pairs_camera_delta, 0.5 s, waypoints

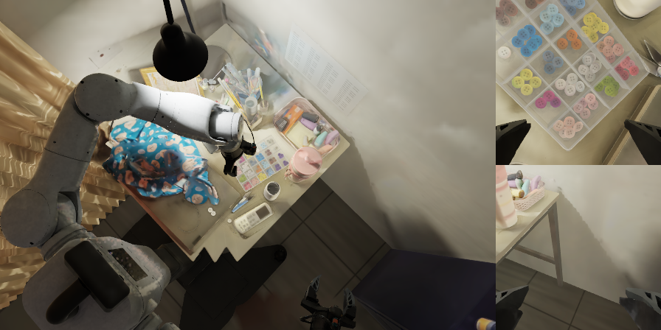R 244 351 953, 34 -62 70, 92 38 -11, 79. L -40 -11 1132, 11 38 92, -16 92 -36, 78. Camera 1172, 0 -19 -98

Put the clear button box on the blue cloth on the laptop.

R: position x=-58 y=-139 z=+34 rotation rx=-9.7 ry=+8.5 rz=-28.8 | L: position x=+0 y=+0 z=+0 grip=+1
